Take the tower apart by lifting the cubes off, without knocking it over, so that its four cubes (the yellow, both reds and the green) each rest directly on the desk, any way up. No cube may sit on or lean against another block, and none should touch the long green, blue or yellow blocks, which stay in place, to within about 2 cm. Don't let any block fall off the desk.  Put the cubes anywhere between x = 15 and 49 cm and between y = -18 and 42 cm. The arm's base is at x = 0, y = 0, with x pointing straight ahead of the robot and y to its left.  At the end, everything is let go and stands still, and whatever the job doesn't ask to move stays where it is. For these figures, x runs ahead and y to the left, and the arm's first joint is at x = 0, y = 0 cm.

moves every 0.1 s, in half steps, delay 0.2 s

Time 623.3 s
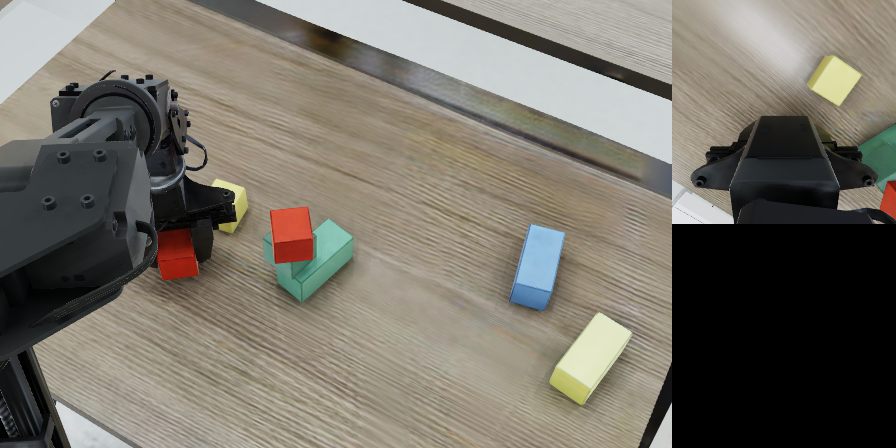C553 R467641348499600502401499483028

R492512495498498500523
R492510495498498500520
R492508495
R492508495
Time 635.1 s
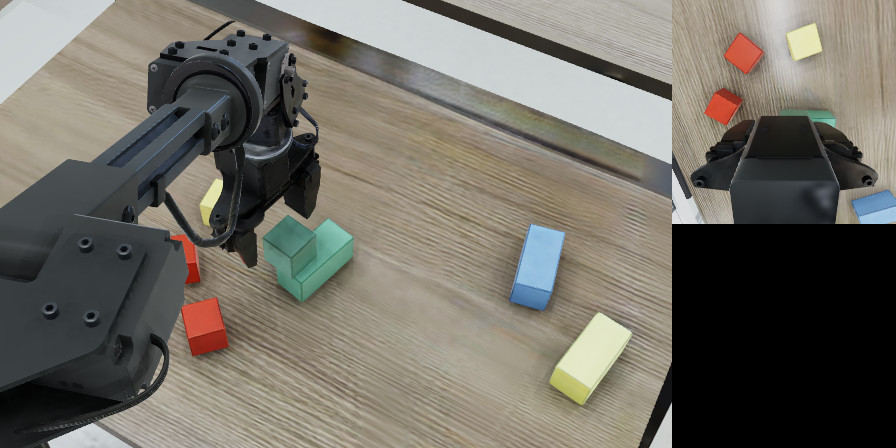C553 R487628344499600502437501422050

R510498501
R508496501
R508496501
R508496501
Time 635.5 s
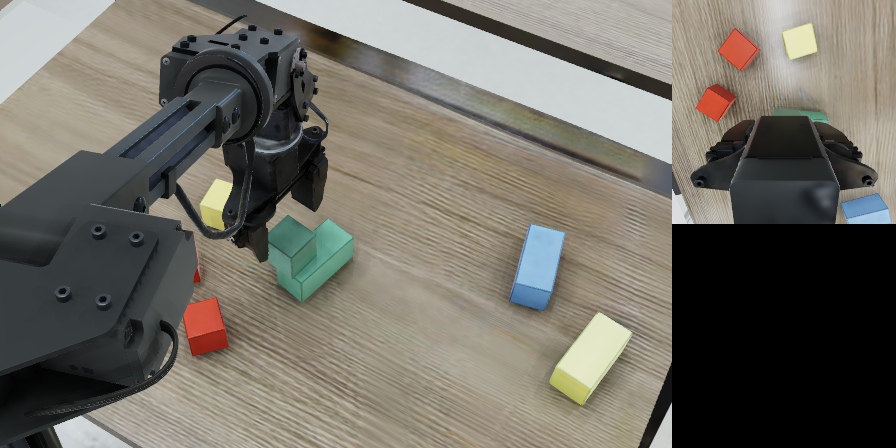C553 R488628345499600502439501421050

R508496499
R506498501
hold
hold
hold
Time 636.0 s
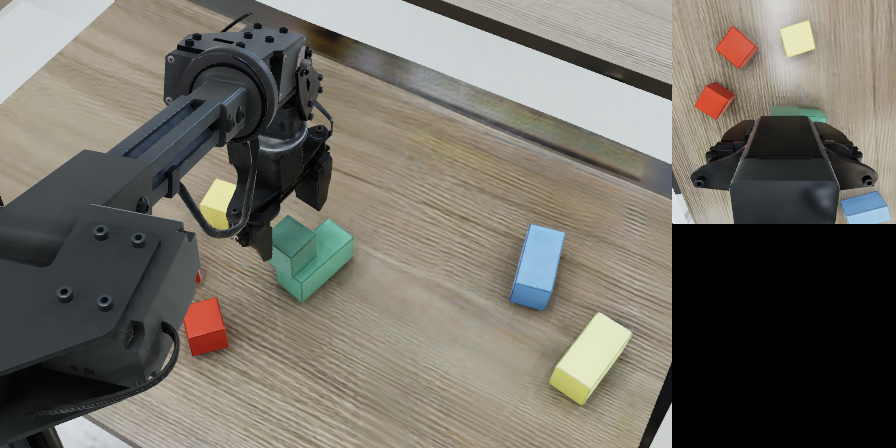C553 R489627345499600502438501421050

hold
R500512498500502500500
R500526498500506500500
R500536496498508500500
R502540496498508500500
R500532496500506502500
R501526494
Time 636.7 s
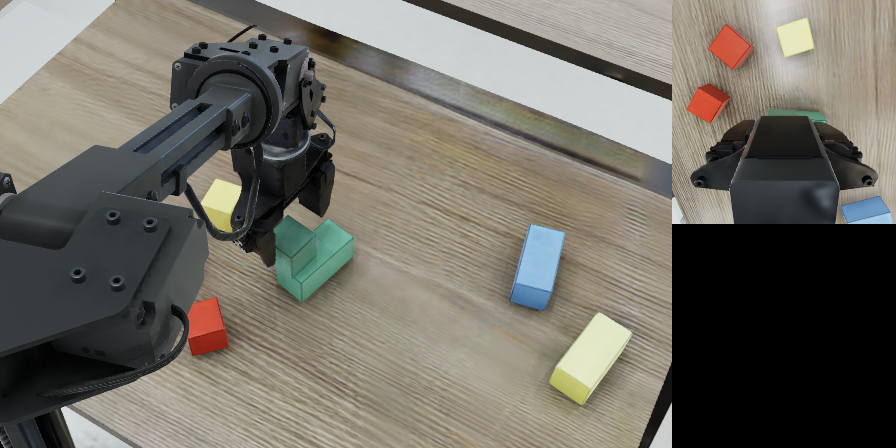C553 R490632346500600501437501422050

R500518496500502500492
R498512496498502500492
R498508496498502500460
R496506498500502500460
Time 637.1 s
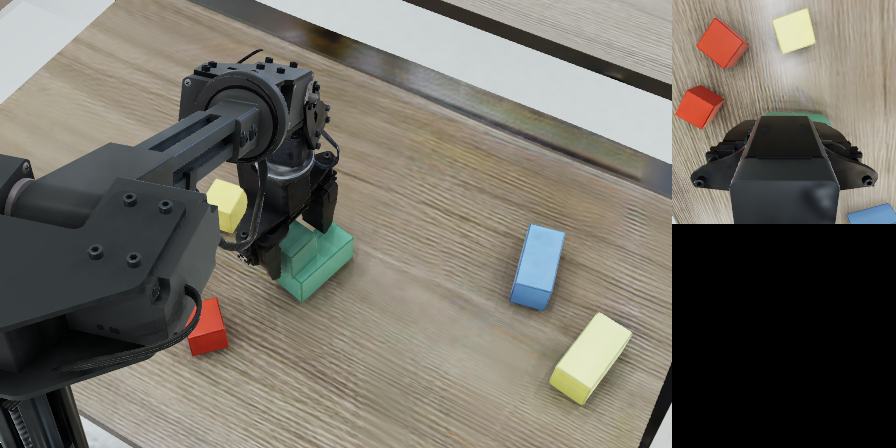C553 R490635345500600501437501423043

R496504498500502500470
R498504498500502500471
R498504498500502500471
R498504498
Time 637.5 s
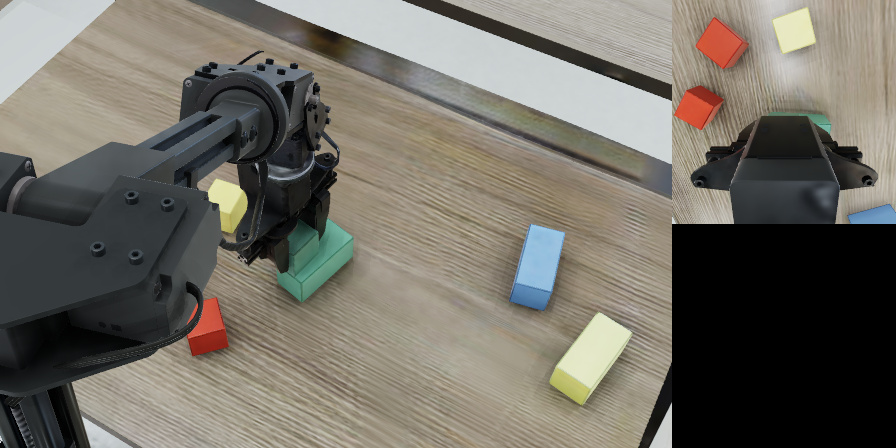C553 R490635345500600501436501423029

R498490500
R500476502
R500462500
R500454502
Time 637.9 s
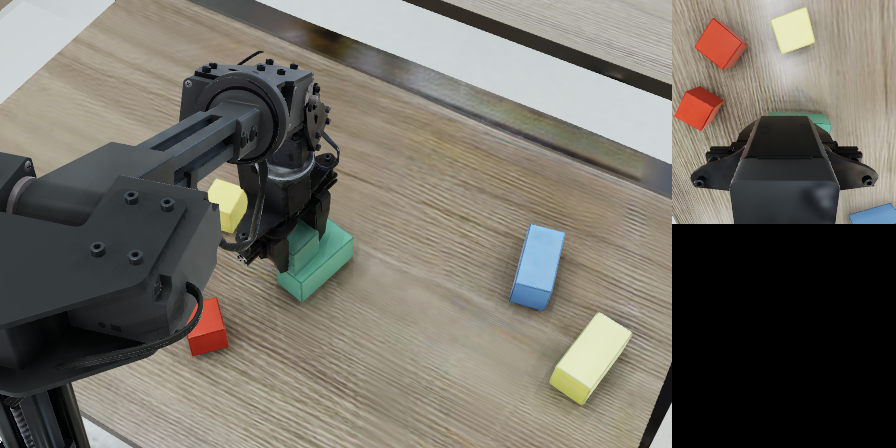C553 R490635345499600501436500424029

R501464506
R501480506
R500490504
R502490504
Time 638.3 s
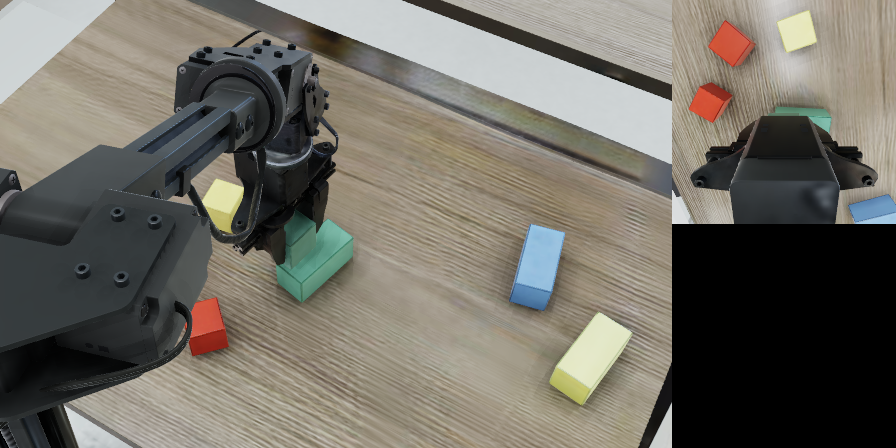C553 R490631344499600499436499423029

R502490504
R502490504
R500494502
R500496502
hold
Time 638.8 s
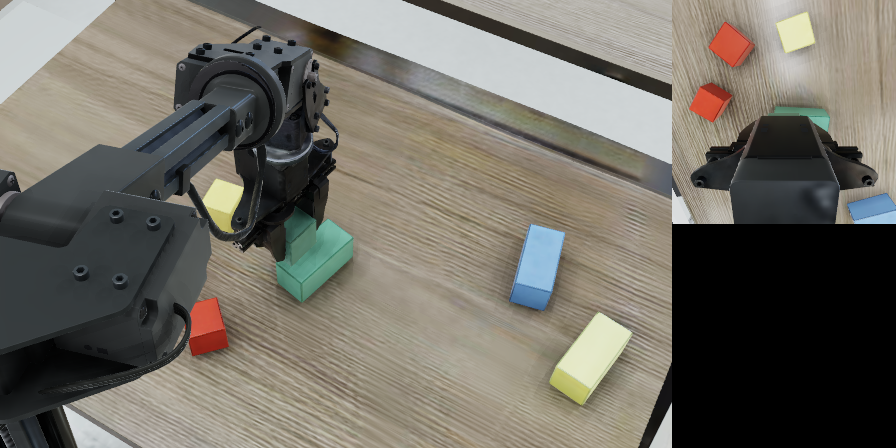C553 R490630345499600500436499424029

hold
hold
hold
R500504518
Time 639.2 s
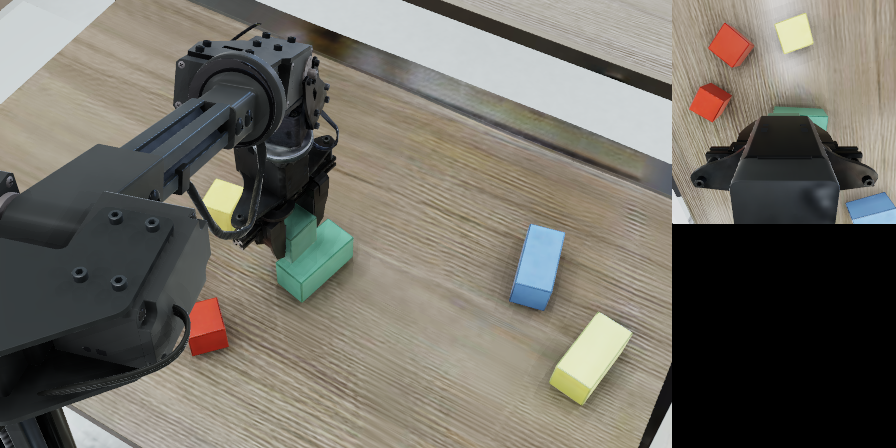C553 R490630345499600500436499424029

R499508536
R502514558
R504526567
R502526562
R499532556
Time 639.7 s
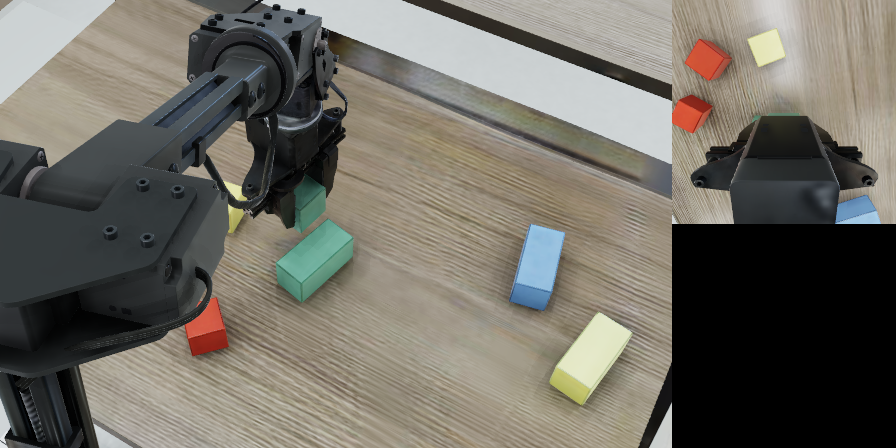C553 R492630355500600502434502425029

R499534552
R498534546
R497534534
R496532524
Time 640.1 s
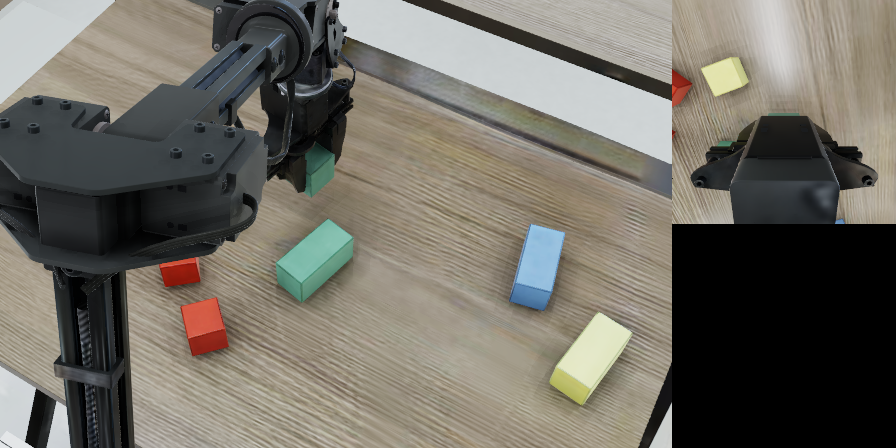C553 R494635366500600502434501425029

R494530518
R494524516
R493516511
R493514507
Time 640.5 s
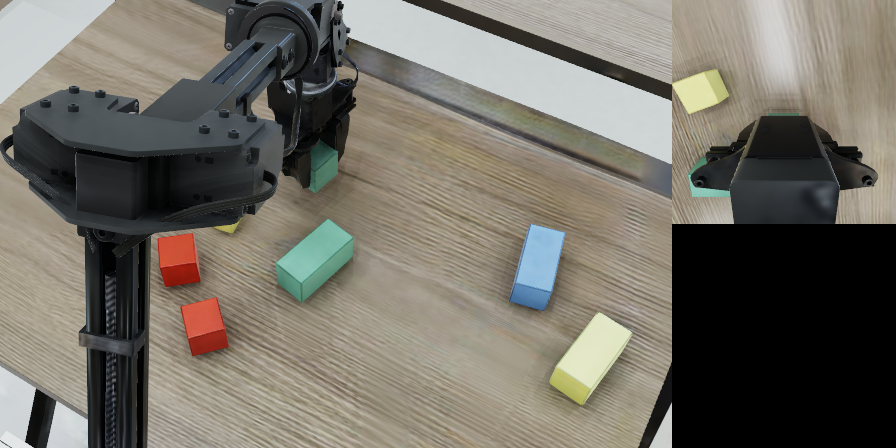C553 R494639369499600501434500425029

R491518505
R491522505
R491516505
R492514501500498500522
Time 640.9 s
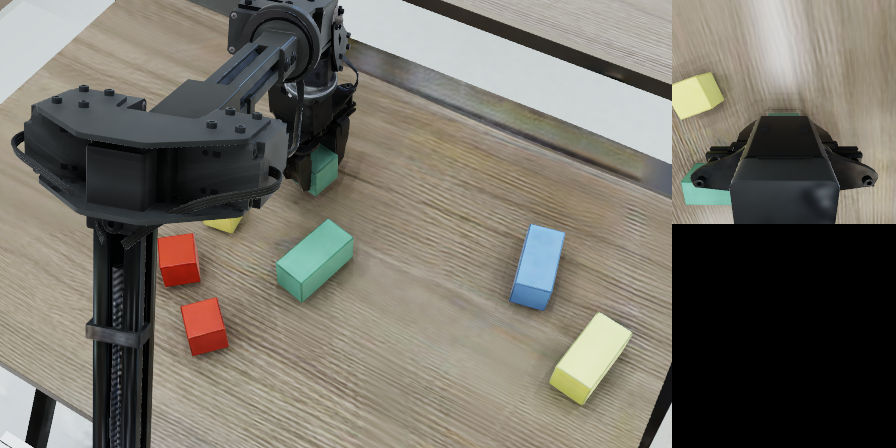C553 R494641369499600500434499425029

R492512499500496500522
R492510499500496500519
R492508499
R492506501
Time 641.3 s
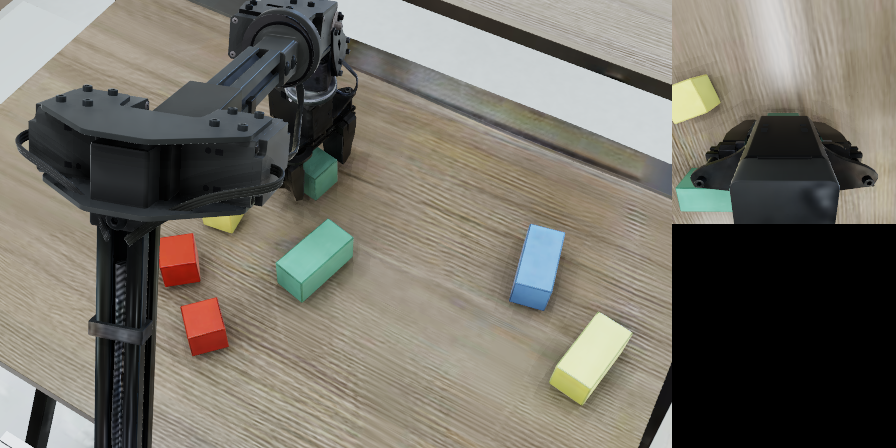C553 R494642370499600500434500425049

R492506501
R494506499
R492506501
R492506499
R496506498
R498504498
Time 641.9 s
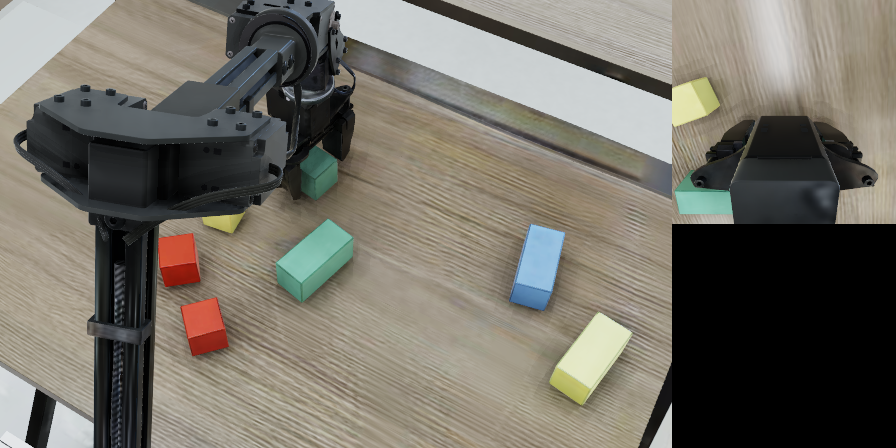C553 R493642370500600501435501424050

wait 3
R500478502
R502452504
R502428504
R501414506
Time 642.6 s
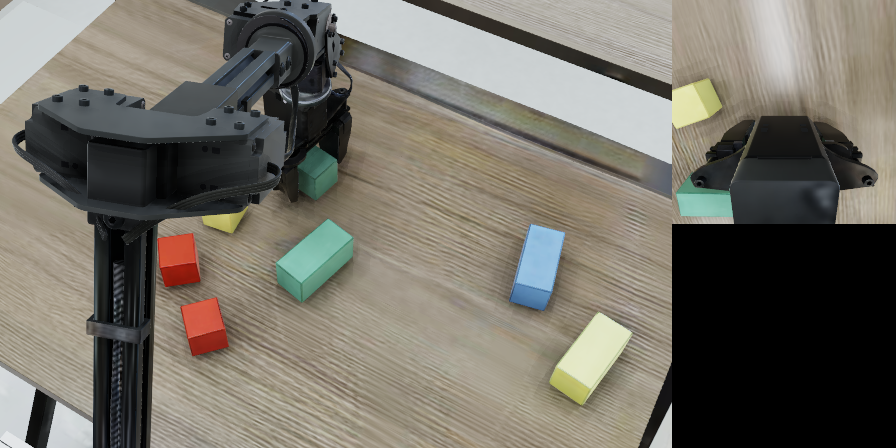C553 R493642369499600498435497424050

R503422506506502499500
R503442506
R504468502
R502482502
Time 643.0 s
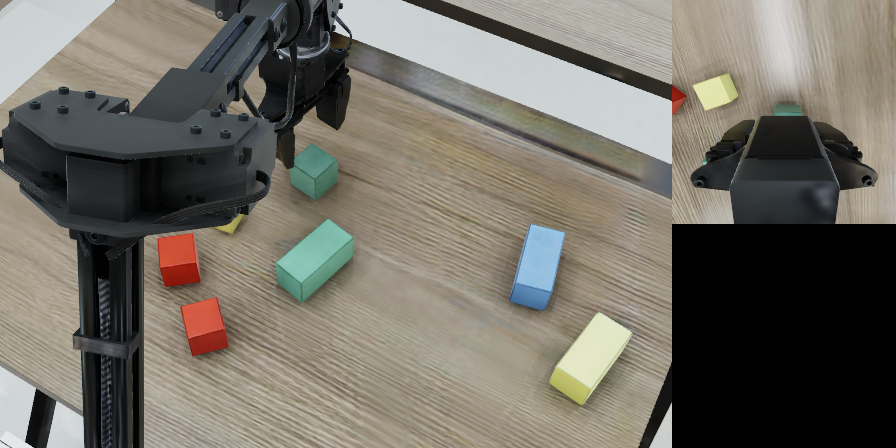C553 R493630370499600499435498424050

R502488502
R502490502
R502490500
R502490502
R504492500
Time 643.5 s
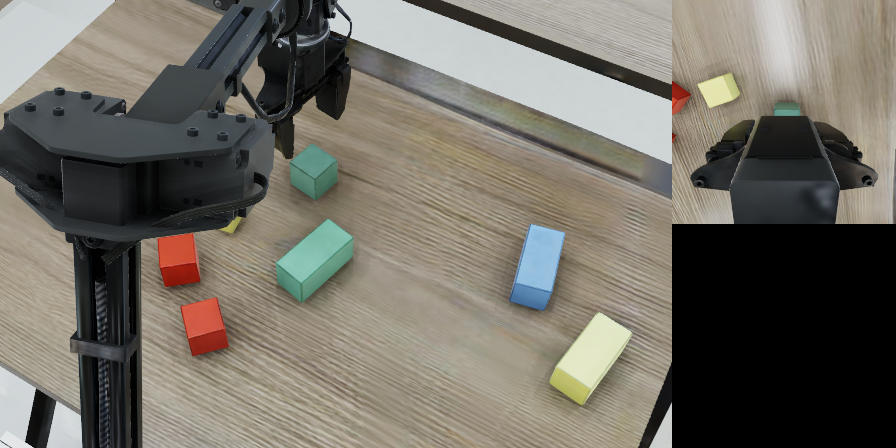C553 R493628370499600499435499424050

R502496500
hold
hold
hold
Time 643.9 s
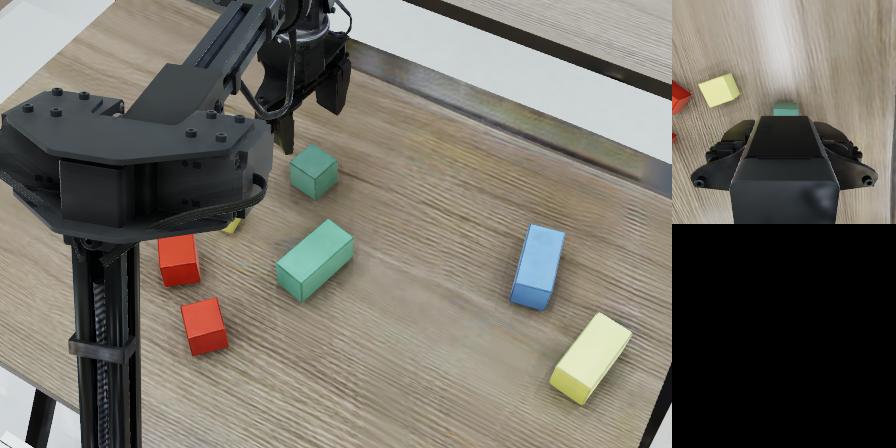C553 R493628370499600500435499424050

hold
hold
hold
hold
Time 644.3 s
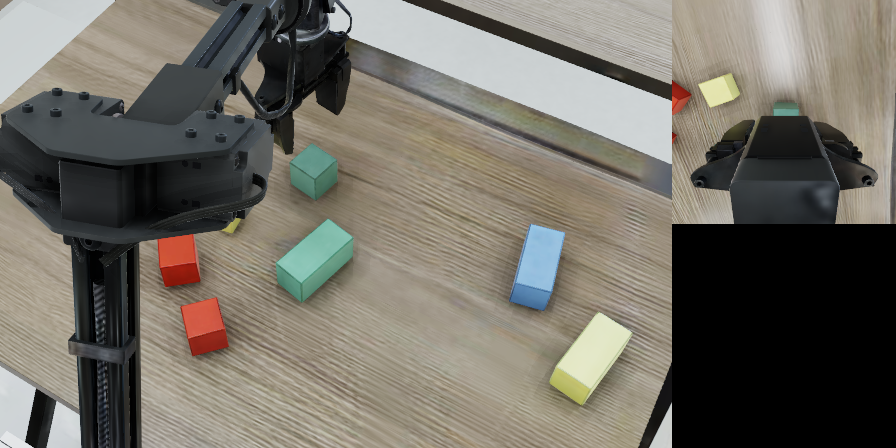C553 R493627370499600500435499424050

hold
hold
hold
hold
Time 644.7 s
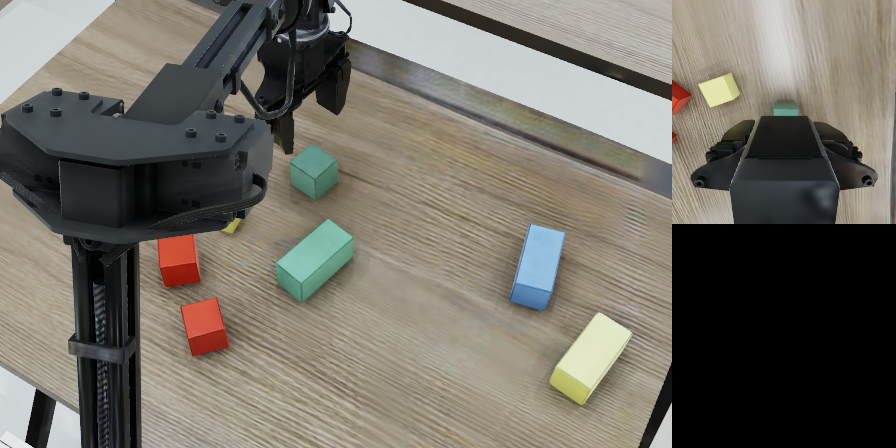C553 R493627370499600500435499424050

hold
hold
hold
hold
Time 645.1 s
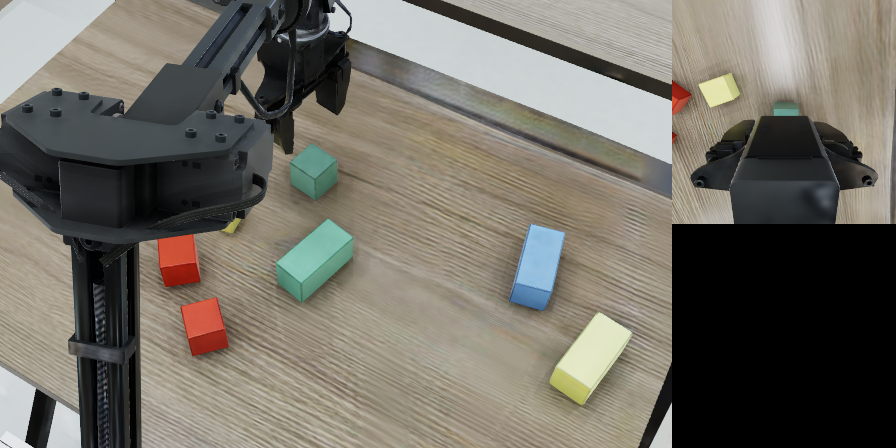C553 R493627370499600500435499424050

done
